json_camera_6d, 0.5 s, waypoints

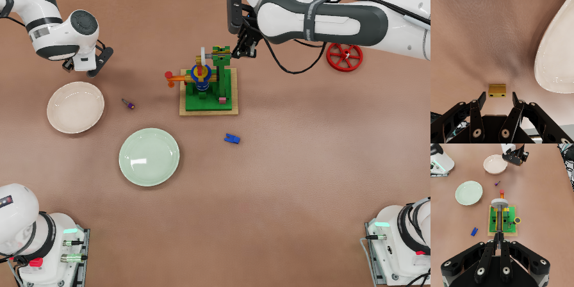R 64 -262 937, -36 34 87, -3 -94 35, 12. L -508 -305 1182, -44 6 89, -48 83 -30, 68. Camera 1039, -2 -33 -94
{"right": {"position": [0.064, -0.262, 0.937], "rotation": [-0.931, -0.099, -0.350, -0.033, -0.935, 0.352], "gripper": 0.012}, "left": {"position": [-0.508, -0.305, 1.182], "rotation": [0.757, 0.560, 0.337, -0.479, 0.826, -0.298], "gripper": 0.068}}

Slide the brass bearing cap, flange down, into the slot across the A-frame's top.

{"right": {"position": [0.064, -0.262, 0.937], "rotation": [-0.931, -0.099, -0.350, -0.032, -0.936, 0.351], "gripper": 0.000}, "left": {"position": [-0.504, -0.307, 1.184], "rotation": [0.762, 0.559, 0.327, -0.485, 0.827, -0.283], "gripper": 0.068}}
